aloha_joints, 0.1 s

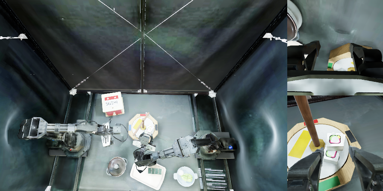R joints 15 40 -11 -52 103 132, 55 -43 107, 88 -27 -40, -29 -96 1, 46. L joints 8 -23 47 -8 46 0, 16 193 139, -6 -35 -93, 98 17 -13, 58. Camera -206 -10 1247, 44 0 -90, 2 -100 1
[0.131, -0.409, 0.822, -0.133, 0.802, -0.003, 0.91, 0.263, 0.699, -0.185, -0.909, 1.796, 2.296, 0.72]

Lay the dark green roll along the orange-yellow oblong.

[0.077, -0.320, 0.845, -0.252, 0.633, 0.094, 0.92, 0.286, 0.640, -0.148, -0.855, 1.804, 2.270, 0.71]
